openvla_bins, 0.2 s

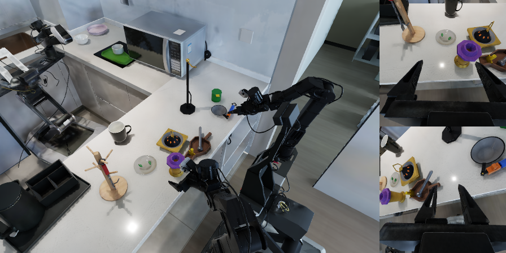R 222 -75 1220, -72 14 68, 67 -11 73, 39. L -42 193 941, -69 -12 71, 64 -56 53, 101. Camera 996, 1 -69 -73

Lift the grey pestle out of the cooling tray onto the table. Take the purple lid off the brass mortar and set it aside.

110 138 134 100 133 127 97 130 120 148 121 136 125 255
